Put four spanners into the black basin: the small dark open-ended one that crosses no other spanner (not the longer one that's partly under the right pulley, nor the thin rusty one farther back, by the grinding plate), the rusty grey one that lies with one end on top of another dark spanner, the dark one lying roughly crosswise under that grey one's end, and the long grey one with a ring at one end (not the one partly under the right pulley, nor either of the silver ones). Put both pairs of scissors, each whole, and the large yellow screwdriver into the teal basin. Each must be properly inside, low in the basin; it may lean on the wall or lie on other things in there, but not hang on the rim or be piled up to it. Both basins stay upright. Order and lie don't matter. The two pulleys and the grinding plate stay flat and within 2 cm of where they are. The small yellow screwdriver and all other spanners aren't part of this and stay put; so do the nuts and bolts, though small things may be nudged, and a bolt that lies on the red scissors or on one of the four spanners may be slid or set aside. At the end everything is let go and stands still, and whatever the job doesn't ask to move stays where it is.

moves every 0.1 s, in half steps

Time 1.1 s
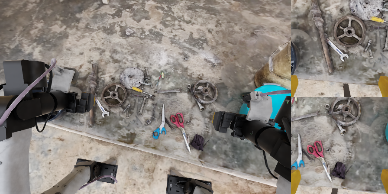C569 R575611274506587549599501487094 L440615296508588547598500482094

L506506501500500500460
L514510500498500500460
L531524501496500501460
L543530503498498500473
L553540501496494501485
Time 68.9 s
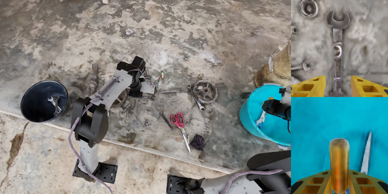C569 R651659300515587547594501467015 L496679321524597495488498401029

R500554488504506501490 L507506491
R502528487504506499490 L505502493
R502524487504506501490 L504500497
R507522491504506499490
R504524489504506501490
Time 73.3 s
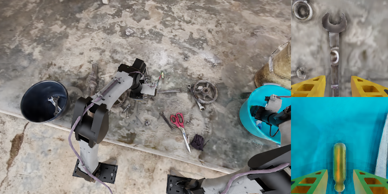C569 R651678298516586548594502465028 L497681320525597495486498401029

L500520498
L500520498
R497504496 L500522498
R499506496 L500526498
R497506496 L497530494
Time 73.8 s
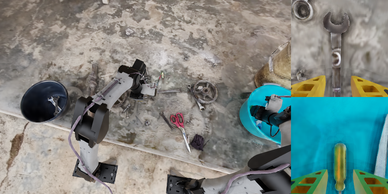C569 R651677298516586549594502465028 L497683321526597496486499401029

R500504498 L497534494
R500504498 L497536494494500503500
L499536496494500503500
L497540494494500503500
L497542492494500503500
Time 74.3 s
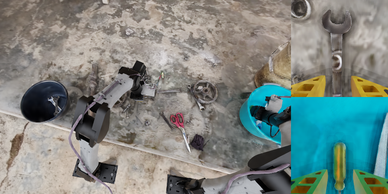C569 R651677298516586549594502465028 L497686321526597497486500401029

L497536492492500503500
L497528492492500503500
L499524494494500503500
L499520496
L499520496
L497520496
L497518496
L497518496
R500500500 L500500500500500500500
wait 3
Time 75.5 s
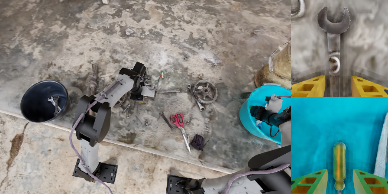C569 R651677298516586549594502465028 L497688320525597496486499401029

L500500500500500500471
L500500500500500500471
L500500500500500500490
L500500500500500500490
L500502500500500500490
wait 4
R500486500 L500498500
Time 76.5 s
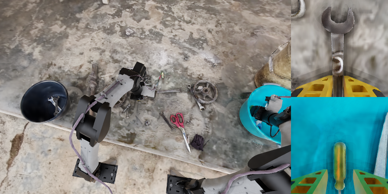C569 R651677298516586548594502465028 L497688320526597496486499401011

R500472502 L500494502
R505440503 L503480504
R512406510505500493500 L503468506
R516398513507500491500 L504460510
R515372514508500488500 L498430513506498497490
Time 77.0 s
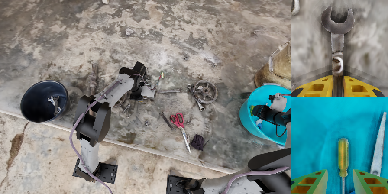C569 R650669297512588545593505465028 L496687319524597493486496401011

R512354512506500489500 L488402512508496497490
R499358508506498489507 L464376512509488494490
R489368506508496486507 L444352518517484493490
R489414504507496491500 L454366528521484490490
R480446503503494491500 L454376530523484490490
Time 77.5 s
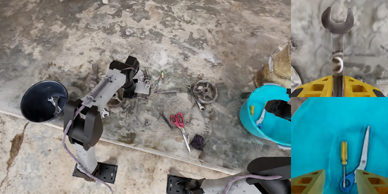C569 R648649295514587547594504465035 L488674317522597491493492401011

R468468501501490494500 L450392519519484493490
R453472496499488496500 L440394506513482494490
R455478498499488496500 L451404510515484493490
R447484499497486496500 L449404511517484493490
R439494496496484499500 L442404508515484493490
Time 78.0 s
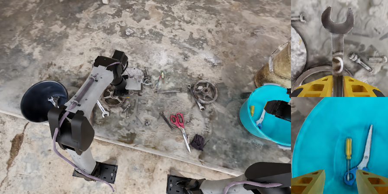C569 R642644293513587547595503468035 L478664316523597493502492400011

R434498493494484499500 L436402505515482495490
R425494490494482499500 L426406508519478495490
R417492488494480499500 L424412505519476495490
R436492491495484497500 L441428502515482495490
R434494491495482497500 L438446494511480496490
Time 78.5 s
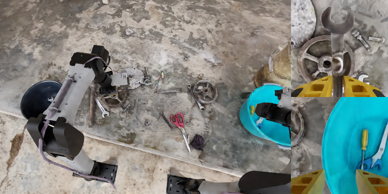C569 R630643291508589546597503475035 L464656317524597499516495401011

R424498484494482499500 L431460489510478498490
R412498483492480499500 L418462483510474498490
R408494481491478497500 L410460485510472498490
R410494481493478495500 L411460487512472498490
R411498479491480495500 L412464486512472498490
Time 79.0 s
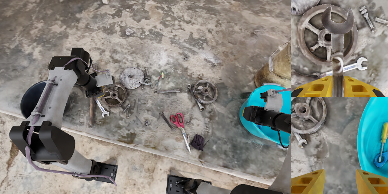C569 R615641287503590544599504485035 L449655315524597502531494405011

R415506476489480496500 L414466486510474498490
R417514476489480496500 L415464488510474500490
R421528475489480496500 L414466486510474500490
R423538475489482496500 L416466484510474500490
R425546476489482496500 L416466482510474500490
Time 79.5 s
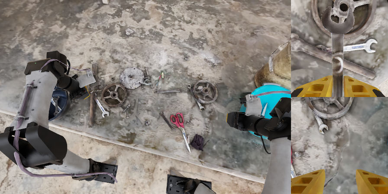C569 R595644282497592539600505497035 L429655313523597507551494414011

R430546481491482493500 L416466482511476502490
R432548481491482493500 L416464482511476502490
R432548479491484493500 L416464484511476502490
R432548479491484495500 L415464488511476502490
R432548479491486495500 L414464492511478504490
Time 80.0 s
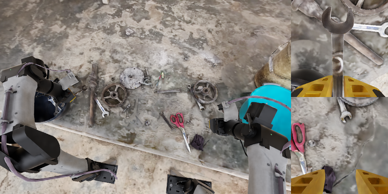C569 R580652278493594535599504510035 L412654310521597512567494426011

R432548479491486493500 L410466495511478504490
R431550477491486493500 L410472495509476503490
R433548477491486493500 L410476493507476503490
R435550477491488493500 L410476495509476503490
R435550477491488493500 L410478495509476503490
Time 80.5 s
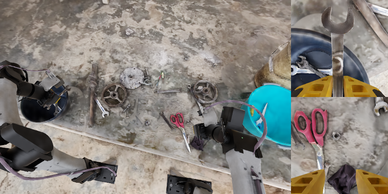C569 R564661274490595529598504522035 L394654308518597516579495439011

R435550477491488493500 L410482493507474503490
R446552479493490493500 L416492494507476503490
R454556481495492493500 L422500495507476503490
R473560484495496493500 L439516496507480503490
R486562488495498493500 L447526501507482505490
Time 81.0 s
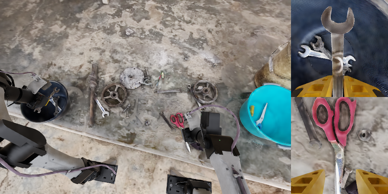C569 R553670271488596527596504529035 L379659306515597519587496451011

R496552490495500495500 L469542499507488503490
R498544490493500495500 L488560492502492498490
R500534490493500495500 L498546488499496496490
R501526492493498495500 L498536490
R501522492493498495500 L493530495
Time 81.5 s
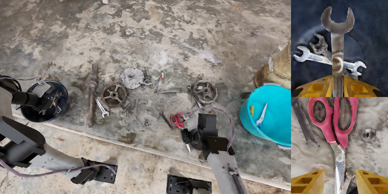C569 R553674271489596527596504528035 L377670307514597520588497453011

R501522494495498493500 L493530495
R501520494495498495500 L495522495
R501520494495498495500 L495518495
R501516494495498495500 L495514495
R500510498 L495512495
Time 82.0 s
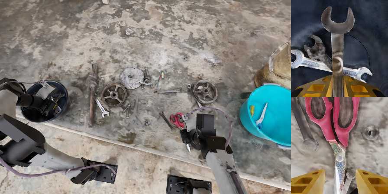C569 R553676270490596525596502529035 L377676306514597520588497453011

R500504500 L495510495
R502502500 L493510497
L493508497
L495508495
L495502495
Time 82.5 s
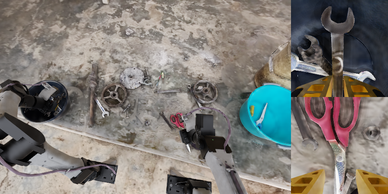C569 R553676270491596525596502529035 L377679306514597520588497453011

L493498497
L493494497
L491494497
L493492497
L493492497
L494492499
L496492501
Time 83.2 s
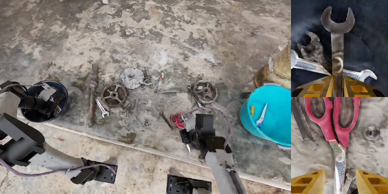C569 R553676270491596525596502529035 L376680305514597520589496454011

L500492502
L501492504
L501492504
L501492504
L500494502
L500494502
